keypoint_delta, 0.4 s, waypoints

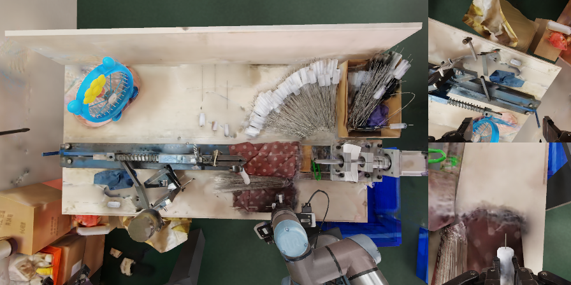R 196 906 -238, 11 99 0, 7 -1 -100, 16. L -365 550 -303, -14 89 43, -94 1 -34, 87. Camera 965, -5 100 0, 100 5 0

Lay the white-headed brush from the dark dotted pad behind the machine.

R429366586483502482472502513
